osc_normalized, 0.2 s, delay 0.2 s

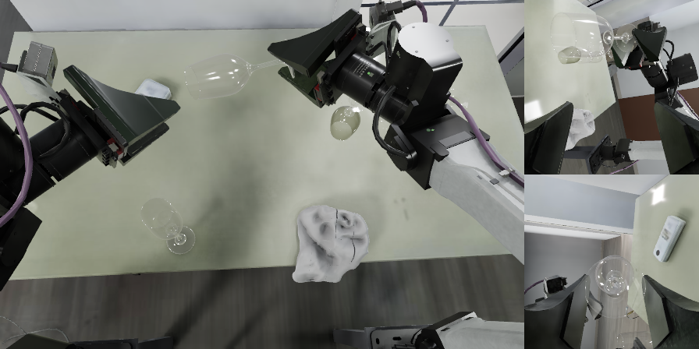R 412 -62 282, 72 67 -14, 8 -28 -96, 55. L 311 108 299, 69 -71 -12, -21 -36 91, 86. Camera 58 -5 718, 37 -3 -93, -4 -100 2

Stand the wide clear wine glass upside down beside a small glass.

[0.051, -0.057, -0.043, -0.383, -0.096, 0.081, 0.68, -0.143, 0.057, -0.084, 0.382, -0.128, -0.143, -0.99]
